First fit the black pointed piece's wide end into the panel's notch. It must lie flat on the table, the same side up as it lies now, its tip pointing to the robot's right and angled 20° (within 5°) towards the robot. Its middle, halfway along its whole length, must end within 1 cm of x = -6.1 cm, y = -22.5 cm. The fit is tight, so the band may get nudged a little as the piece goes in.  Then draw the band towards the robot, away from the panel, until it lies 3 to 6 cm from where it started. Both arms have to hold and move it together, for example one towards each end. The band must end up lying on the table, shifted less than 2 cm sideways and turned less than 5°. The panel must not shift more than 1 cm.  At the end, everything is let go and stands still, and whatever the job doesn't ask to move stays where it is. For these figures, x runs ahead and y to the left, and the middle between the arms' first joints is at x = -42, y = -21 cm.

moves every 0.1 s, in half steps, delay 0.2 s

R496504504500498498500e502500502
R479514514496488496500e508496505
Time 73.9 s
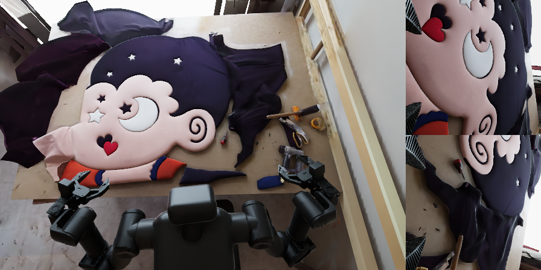C570 R593745311464556575589499545094e587758215 L376749295526559577594501467095e395760200

R456528528495476492500e515492509
R433542539493466487500e521488514
R411556539491456485500e525486516
R391568535489448483500e530482521
R374580524489444485500e530480521
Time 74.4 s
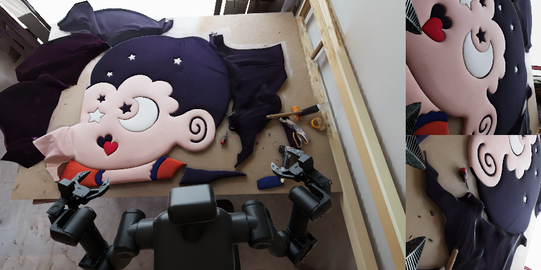C570 R583751318455561565579494561094e590757217 L376749295526559577594501467095e395760200

R359590506491440487500e529480518
R353596486491440491500e529480518
R355596462488442497500e527478518
R362592442488444499500e527478516
R375584429490450501500e523480514
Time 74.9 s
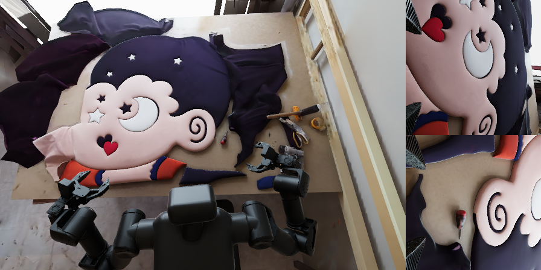C570 R550772321437570534539491592094e597753222 L376749295526559577594501467095e395760200

R392572421490458505500e519482510
R414560423489466507500e515484507
R441546437490476505500e513486507
R467528459494486501500e508492505
R487510483498494500500e504496502
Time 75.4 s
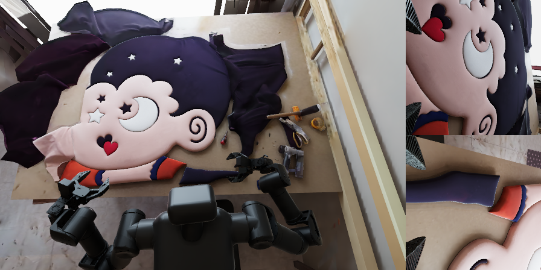C570 R522789304427569503503499600094e601748225 L376749295526559577594501467095e395760200

R498504496
hold
hold
hold
R498512498500500500476
R498524496500500500476
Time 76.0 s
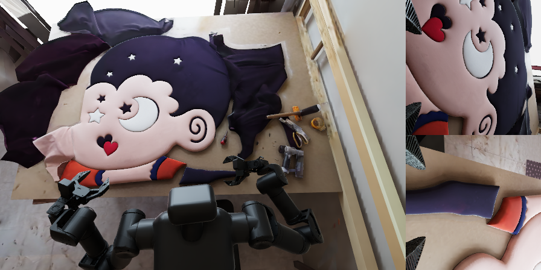C570 R519791301427569498499501600094e602748225 L376749295526559577594501467095e395760200

R498520496498500500479
R498520496498500500489
R498524498
R498528498
R498528498
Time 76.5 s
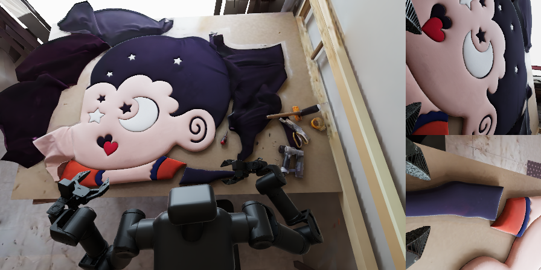C570 R519796300427569498498501600070e602748225 L376749295526559577594501467095e395760200

R498528498
R498526498
R500524498
R500520500
R500512500500502500460
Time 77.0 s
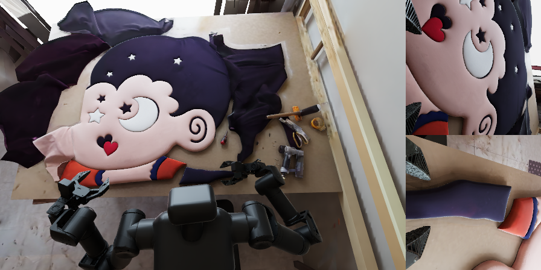C570 R519802300427569498498501600070e601748224 L376749295526559577594501467095e395760200

R498504500500502500460
R498500500500500500460
R498500502500500500460
R500500500500500500460
R500500500500500500460
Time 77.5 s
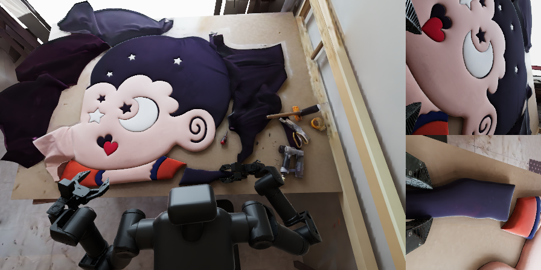C570 R519804300427569498499501600041e601749224 L376749295526559577594501467095e395760200

R500500500500500500460
R500488500
R500478500
R498470500
R500470500
R500470500
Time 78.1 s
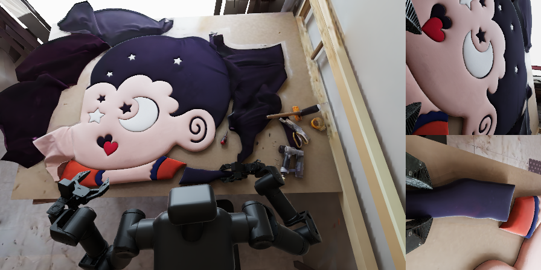C570 R519802300427569498499501600041e601749224 L376749295526559577594501467095e395760200

R500470500
R498470498
R500470500
R500482500
R500492502
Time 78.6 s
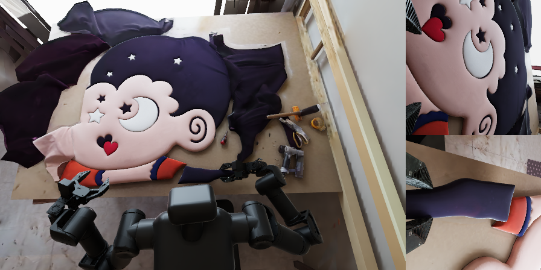C570 R519795300427569498499502600041e602748224 L376749295526559577594501467095e395760200

hold
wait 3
R492496505500502502490e500502504
R472492528501510506490e494512520
R445488554503518510490e489520539
R428484568501524512490e485528559
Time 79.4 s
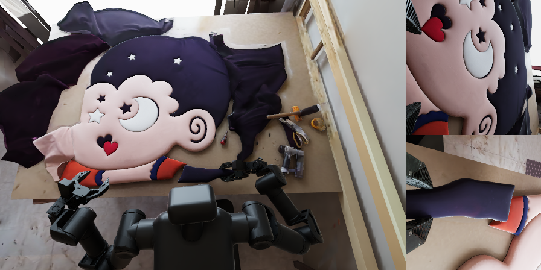C570 R518793301427568500501502600041e602748226 L376749295526559577594501467095e395760200

R422486572501526510490e480528573
R428492566502524502490e479524581
R437500553500520496490e479518583
R450502542501514492490e480510577
R467504529503508490490e485506563
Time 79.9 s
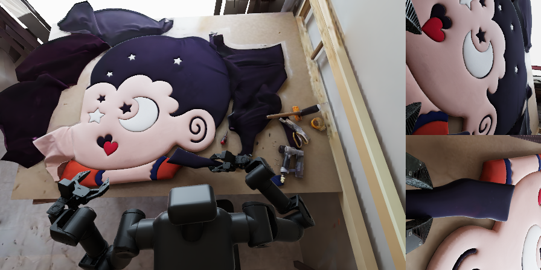C570 R502793316425565516524503597041e598753240 L376749295526559577594501467095e395760200

R480500520502504494490e491502539
R489498509e495500518
R498498506
hold
hold
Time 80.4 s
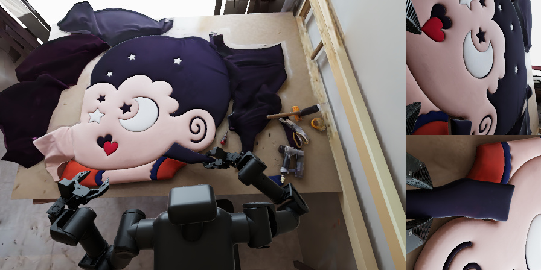C570 R496794321430568520529502596041e595754251 L376749295526559577594501467095e395760200

hold
R500510502
R500516502
R502520498
R502520498
R502520500
R502518500
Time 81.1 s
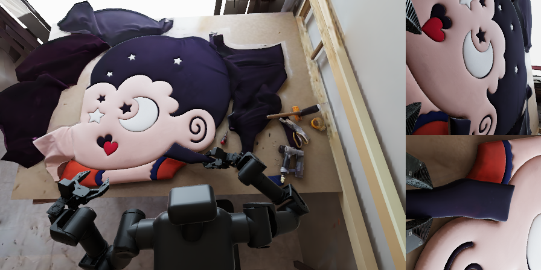C570 R496796321430568520529502596041e595755251 L376749295526559577594501467095e395760200

R502514500
R504514498
R504514498
R502514498
R500512498
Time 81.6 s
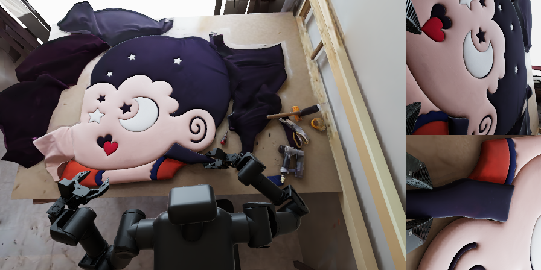C570 R496800321430568520529502596041e596755250 L376749295526559577594501467095e395760200

R500510498
R502508498
R502508498
R500508500
R498506500
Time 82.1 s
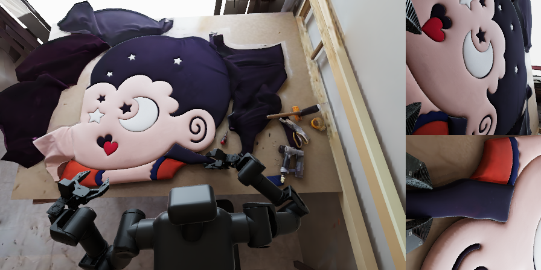C570 R496802321430568520529502596041e596755249 L376749295526559577594501467095e395760200

R498506502
R496504502
R496504502
R496502502
R496502504
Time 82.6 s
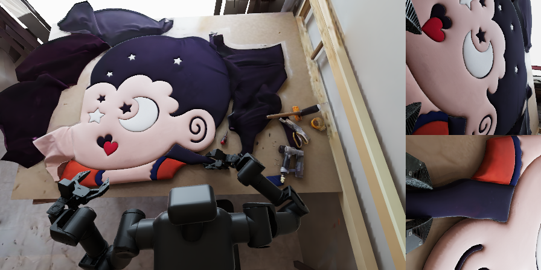C570 R496803321430569520529502596041e595755249 L376749295526559577594501467095e395760200

R496502504
R494502503
R494502503
R494502501
R496502502
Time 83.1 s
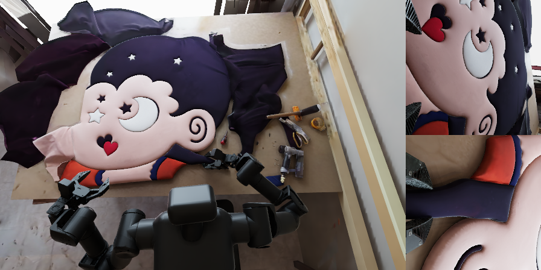C570 R495804322430568520529502596041e595755249 L376749295526559577594501467095e395760200

hold
hold
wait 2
R500500500502500500521
R500500500502500500521
R500498500500500500518
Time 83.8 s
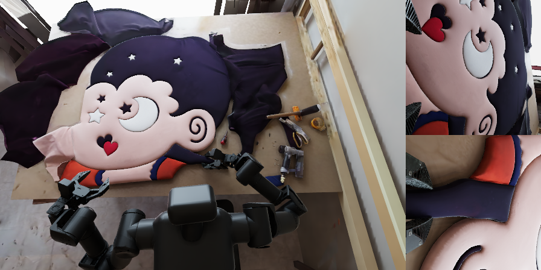C570 R495804322430568520529502596041e594756250 L376749295526559577594501467095e395760200

R500500498500500498509
hold
hold
hold
hold
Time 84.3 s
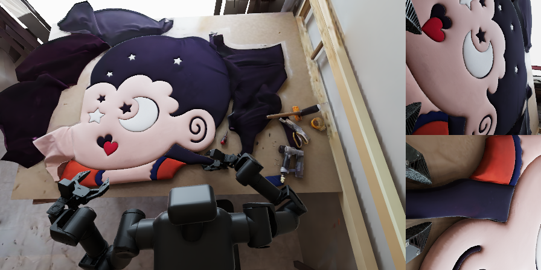C570 R495804322430569521529501596060e594756250 L376749295526559577594501467095e395760200

R502490502
R502480500
R500472502
R500472500
R500470502
R498470500
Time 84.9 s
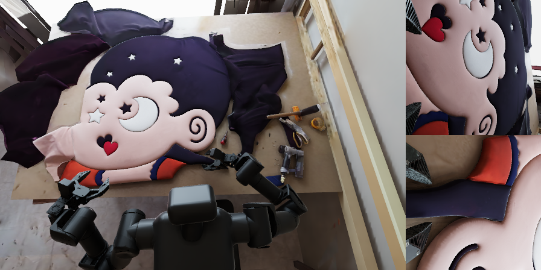C570 R495801322430569521530501596060e594756251 L376749295526559577594501467095e395760200

R498470502
R498470500
R498482500
R498492500
hold
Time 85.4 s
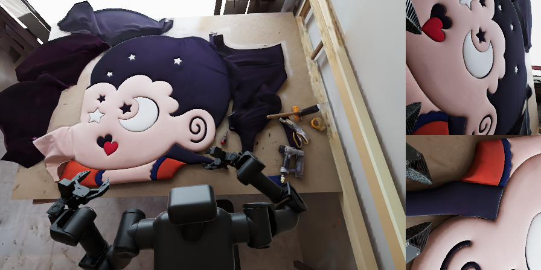C570 R495794322431569521530501596060e594755253 L376749295526559577594501467095e395760200

hold
R492498499e498500506
R476496500500498504500e493502515
R452492500501498506500e486502529
R434492499501498506500e478504542
R420490493504496504500e473502556
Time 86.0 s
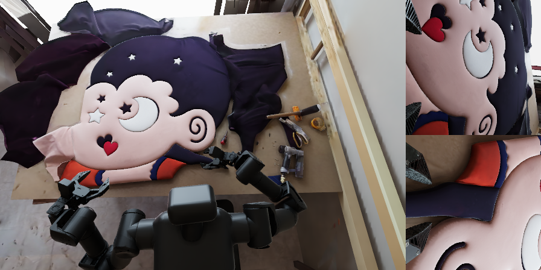C570 R491793322429567521529501596060e593755256 L376749295526559577594501467095e395760200

R415490489504494502500e468498566
R413492481504494498500e464492571
R419496479506494495500e464486575
R428500474509490493500e464480575
R444506473511490489500e466474571
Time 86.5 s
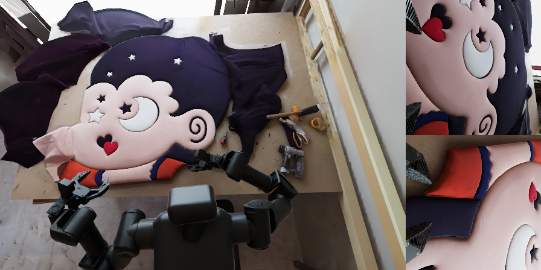C570 R472792318428566520527500596060e586755269 L376749295526559577594501467095e395760200

R462510475511492487500e468470566
R476512478509492485500e471470558
R487514485509494485500e474472548
R493510491509496489500e479478536
R498508496507498493500e488484521
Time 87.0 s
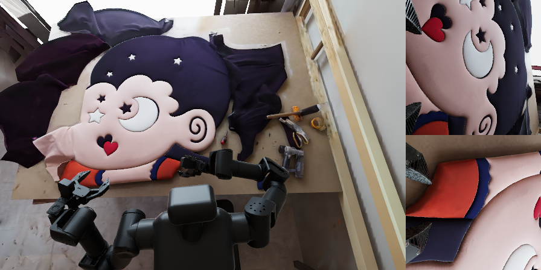C570 R461795311433572521520490598060e579749284 L376749295526559577594501467095e395760200

R502504500e495492510
hold
hold
hold
hold
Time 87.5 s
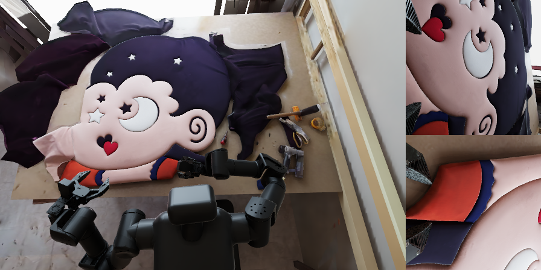C570 R461796310436574523518486597060e577746288 L376749295526559577594501467095e394759200

L496504502498502504500e494496498
L487518507491508515500e478482494
L475540516479518530500e459464489
L468562519468528544500e439444487
L466582521462538551500e429428490
L468600517455548555500e426418496
L473618510449556556500e425412508
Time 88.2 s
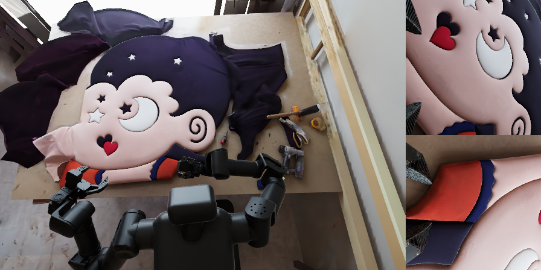C570 R461796310436574523518486597060e577746288 L370757299519575563586518452095e385751198

L482630499447562554500e430412518
L490636481448566548500e440418527
L493630465451564540500e451428532
L495616457455556530500e461440533
L497590458464544521500e471456530
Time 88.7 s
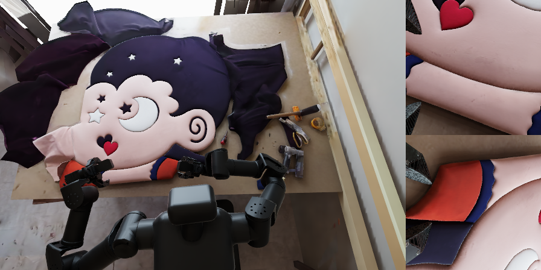C570 R461796310436574523518486597060e577746288 L364785300498597522537521409095e369732202

L496556470479526512500e484474519
L497524484492510505500e493490507
L499508494
hold
hold
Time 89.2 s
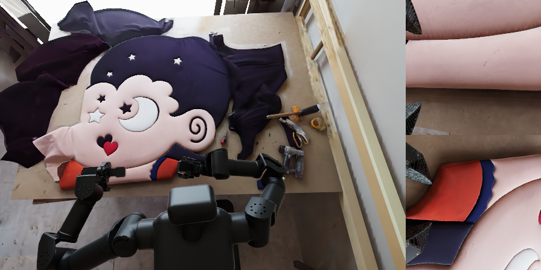C570 R461796310436574523518486597060e577746288 L363800294488599504509505401095e364723207

hold
R500504502 L500506502
R500508502 L500510502
R500510502 L500510502
R502510500 L500508504500502500500
R502510500 L500506504
R500508500 L500506502
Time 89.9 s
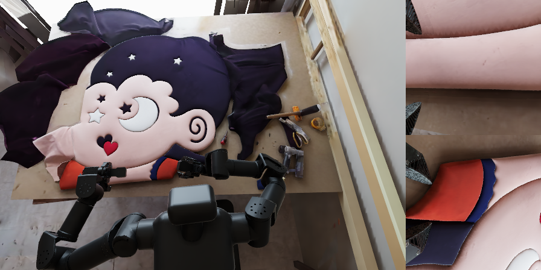C570 R461797311436574523518485597060e577746288 L363802294488599504509505400095e363723207

R500508498 L500508502
R500508498 L500506502
R500508498 L500506500
R502508498 L500504502
R500506498
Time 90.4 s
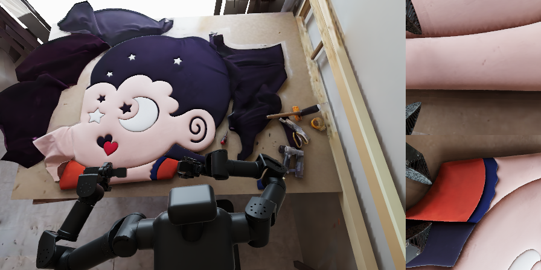C570 R460799311436574523518485597060e577746288 L363804294488599504508505400095e363723208

R500506498 L500502502
R500506498e502494504 L500504502
R500506498 L500504502
R502506502 L500504502
R502504502
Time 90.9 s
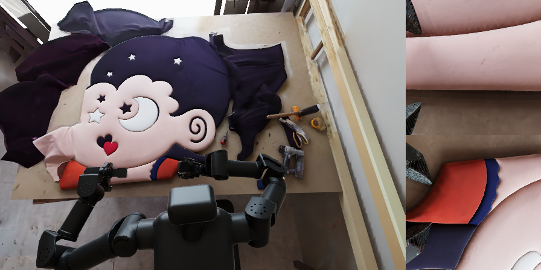C570 R460800310436574522518486597060e577746288 L363805294488599504508505400095e363723208

L500502502
R502504500 L500504502
L500502502500500500465
L500500500500500500465
L500500500500500500468
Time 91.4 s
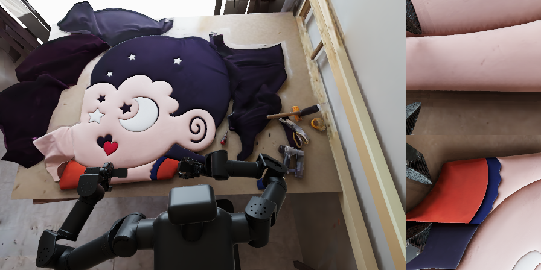C570 R461801311436574523518485597060e578746288 L363806294488599504508505400094e363723209

L500502496498498500477
R500500500498500500463 L501504492496498498488
R500500500498500500463 L501502492498498498490
R498502496498498500470 L501504492498498498490
R497506488498498500486 L501504492498500500490
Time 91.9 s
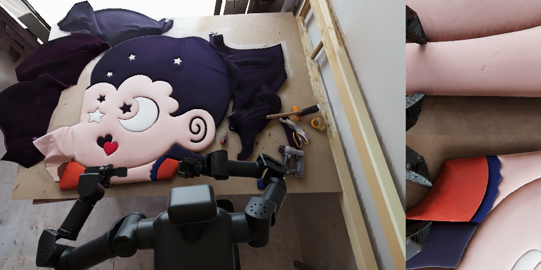C570 R461801312436573524519485597046e578746288 L362805296487599505507506400071e363723209

R499506486496498500491 L502504494
R499506486496498500491 L504504494
R499504486498498500491 L504502494
R499504488 L502502496
R499504490 L502502496
R499504490 L502502498
R499504490
R499504490
R499504490
R499504490
R499504490
R499504490
R499504490
R499504490
R499502486 L502498494
R499500482 L503496490
R500500474 L503496482
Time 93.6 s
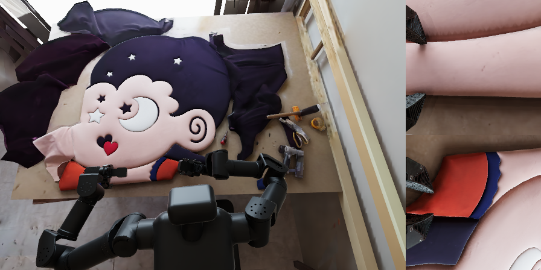C570 R461801312436573524519484597032e578746288 L362805295487599504508505400071e363723208

R500500470 L504498478
R499502466 L502498476
R499502466 L502500474
R501504468 L504500476
R500506470 L504502478
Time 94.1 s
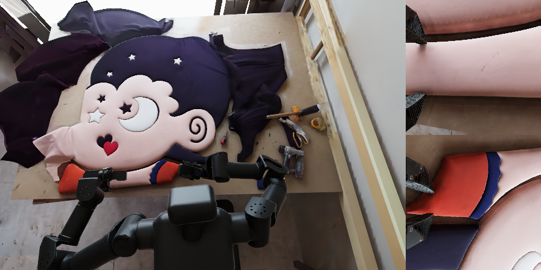C570 R461800308436573524519484597032e578747287 L362805290487599504508505400071e365724204

R500506474 L503502484
R500506480 L503502490
R499506484496498498529 L502502494500500498524
R499504488496498498529 L502502498500500498524
R499502494498498500523 L500500502500500500520
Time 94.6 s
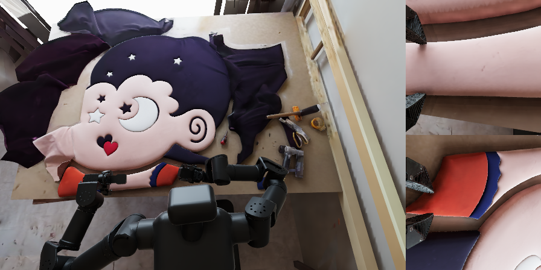C570 R461801304436573524519485597034e578748285 L363805286487599504508505400073e367725199

R500500504502500500509 L493494507502500502510
R501498506 L491494509
R500498504 L491494507
R498496502 L494496505
L498498504
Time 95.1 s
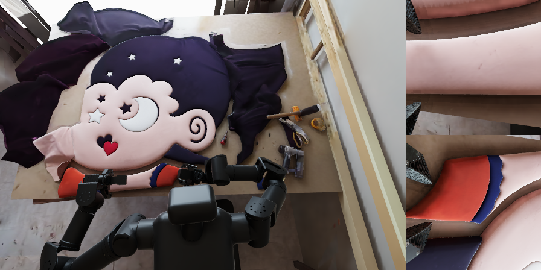C570 R462802302437574522517486598059e578749285 L364806285489599503508504400095e367725199

R498486502 L498488502
R498476502 L500476502
R498470504 L502470502
R498470502 L502472500
R498470502 L500472500
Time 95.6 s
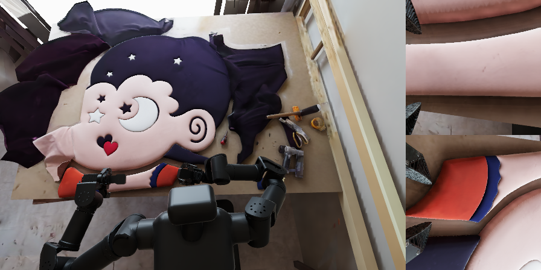C570 R462799302437575522517486598059e577748286 L363802286488599503508504400095e367724199

R496468502e498480520 L500472500e496484498
R496468504e500476522 L502472500e494482498
R501472508 L500474498
R501474508 L502474496
R498470504 L502472498
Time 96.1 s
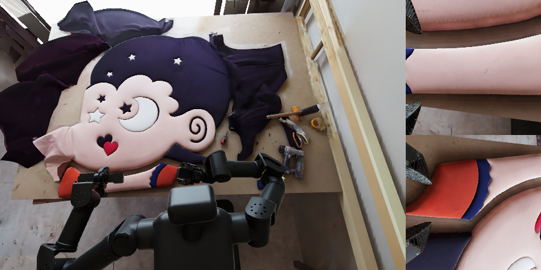C570 R461792301437574522517486598059e576746290 L363796286488599504508505400095e367723198

R498480504e501482514 L502484498
R498492504e507484511 L500494500e496488500
R504502504 Le496488500
R504502502
R502502502
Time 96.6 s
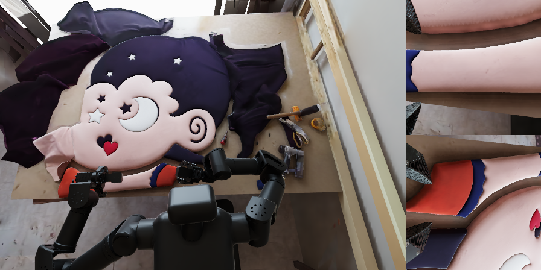C570 R461787302436574522517486598059e575743292 L363791286488599504508505400095e367721198

hold
hold
hold
hold
hold
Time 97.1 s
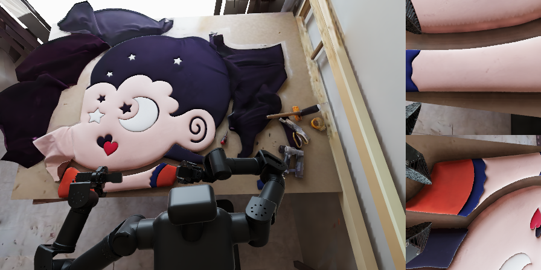C570 R461787302437574522517486597059e575743292 L363791286488599503508504400095e366721198

hold
hold
hold
hold
hold
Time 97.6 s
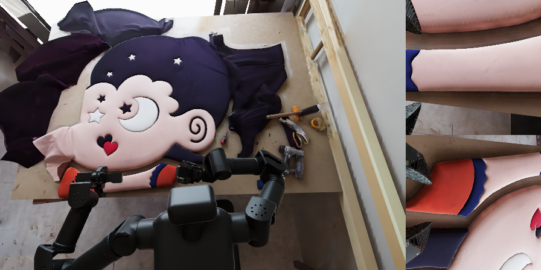C570 R461788302437574522517486597059e575743292 L363791286488599503508504400095e366721198

hold
hold
hold
hold
hold
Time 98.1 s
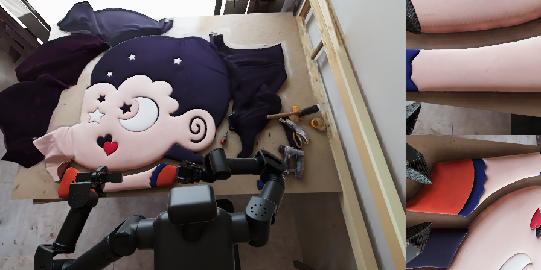C570 R461788302437574522517486597059e575743292 L363791286488599503508504400095e366721198

done
